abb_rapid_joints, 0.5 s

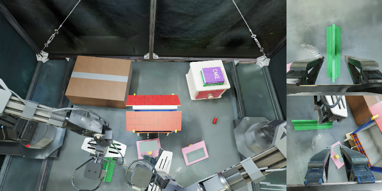R joints 29 18 10 -59 56 75, -99 21 130, 47 60 -65, 88 -33 33, 16. L joints -6 4 32 -20 57 104, -87 160 65, -29 6 -95, 15 99 1, 45. Camera -154 8 792, 42 3 -91, 3 -100 -1
T_ROB_R: MoveAbsJ [28.6,18.2,10.2,-59.1,55.5,75.5], vmax, fine, tool0;
T_ROB_R: g_MoveTo 16.4;
T_ROB_L: MoveAbsJ [-5.7,4.2,32.2,-20.2,56.7,103.5], vmax, fine, tool0;
T_ROB_L: g_MoveTo 45.0;

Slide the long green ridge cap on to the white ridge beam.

T_ROB_R: g_MoveTo 15.9;
T_ROB_L: MoveAbsJ [-6.8,6.4,33.4,-21.1,53.0,104.0], vmax, fine, tool0;
T_ROB_L: g_MoveTo 46.1;
